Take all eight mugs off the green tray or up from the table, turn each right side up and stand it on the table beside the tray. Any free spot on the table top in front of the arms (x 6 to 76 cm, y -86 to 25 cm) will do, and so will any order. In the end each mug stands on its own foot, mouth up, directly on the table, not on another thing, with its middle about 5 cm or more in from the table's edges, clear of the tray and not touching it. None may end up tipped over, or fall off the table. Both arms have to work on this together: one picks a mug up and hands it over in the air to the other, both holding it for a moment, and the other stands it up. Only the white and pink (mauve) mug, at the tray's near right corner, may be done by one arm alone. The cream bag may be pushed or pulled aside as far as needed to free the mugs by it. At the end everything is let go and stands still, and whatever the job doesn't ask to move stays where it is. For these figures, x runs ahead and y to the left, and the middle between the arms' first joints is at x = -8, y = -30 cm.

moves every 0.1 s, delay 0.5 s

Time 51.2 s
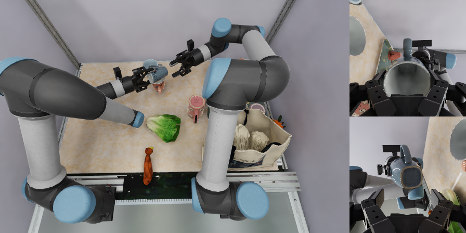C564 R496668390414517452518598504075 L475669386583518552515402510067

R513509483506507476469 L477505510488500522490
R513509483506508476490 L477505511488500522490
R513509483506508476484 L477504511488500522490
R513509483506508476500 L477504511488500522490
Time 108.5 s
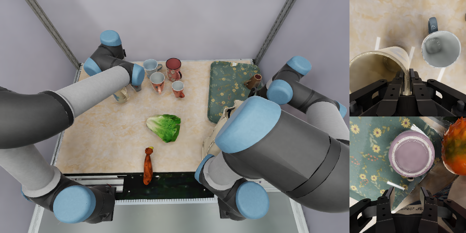C564 R595691351479598493546504411042 L432695390492600498595508529008

R501504498 L496503499
R501503499 L496503499
R501503499 L496503499
R501502500 L497503499
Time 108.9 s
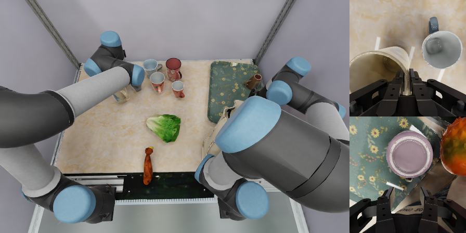C564 R595692350480598493545503411042 L432696390492600498595508529008

R501502500 L497503499
R500502500 L497503499
L497503498
L497503498
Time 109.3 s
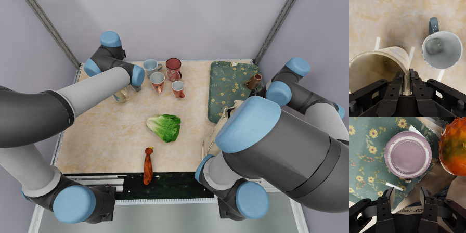C564 R595693350481598493545502411042 L431696390493600498595508529008

L498503498
L498503498
L498503498
L498503498
R499506499 L498503498499500500527
R498511499 L498503498499500500527
R497517499 L498503498499500500527
R496521499 L498503498499500500527
R495523499 L498502498499499501520
R495524499501499500500 L498501498500499500505
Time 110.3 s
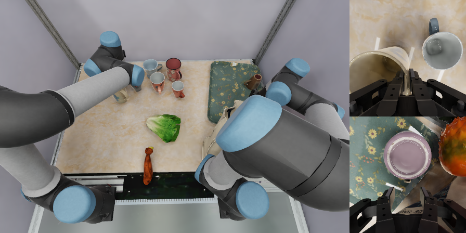C564 R595693350481598493545502411042 L431696390493600498595508529008

R495522499 L499501499
R495522499 L499497499
R494522499 L500493500
R494522499 L500490501
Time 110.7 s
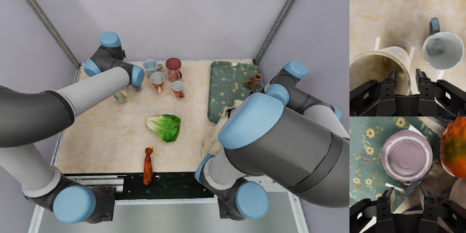C564 R595697349481598493545502411042 L431696390493600498595508529034

R494523499 L501487501
R494524499 L501484502
R494524499 L502482502
R494522499 L502482502
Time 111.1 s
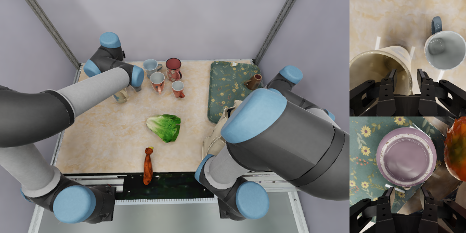C564 R594703349481598493545503411042 L430697389492600497595508530034

R495515500500500500481 L502482503
R497509500500500500481 L502482503
R498504501500500500476 L502482503
R498501501500500500476 L502482503
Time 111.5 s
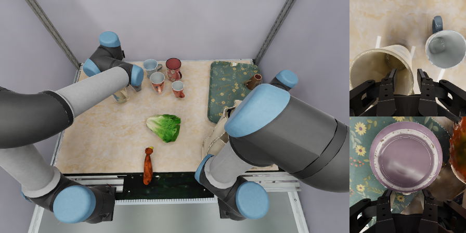C564 R593708348481598493545503411042 L430695389492600497595508530034

R499500501500500500486 L502481503
R499499501500499500491 L502481503
R499499501500499500482 L502481503
R499498501500499500482 L502481503
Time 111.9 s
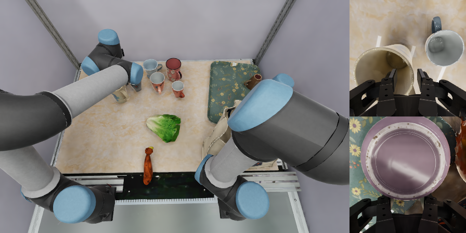C564 R592712348481598493545503411027 L430693389492600497595509530034

R501481506499501501485 L518474499505499493500
R503463512497502501485 L534466494509497487500
R497451523490506502485 L549459490512495480500
R490443533484509503490 L559454487515494476500
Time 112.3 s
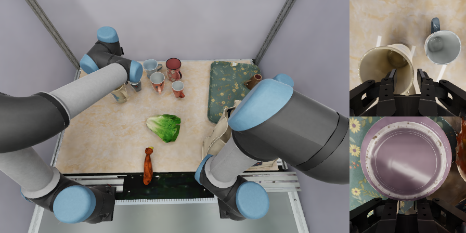C564 R592712348481598493545503411015 L430690389492600497595509530034

R482441540478513503490 L563453485516493474500
R477442544474515504490 L564452484516493474500
R474443546472516504490 L564452483516493473500
R472445546471516504490 L564452482516493473500
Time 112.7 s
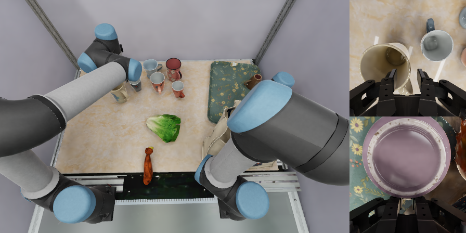C564 R592707350480597491544501410015 L434684388498600501595502532034

R470446544471516504490 L563453482516493474500
R468447542471516504490 L562454482515493474500
R463449535471517504490 L560455483515494475500
R459451529470517504490 L558456483514494476500
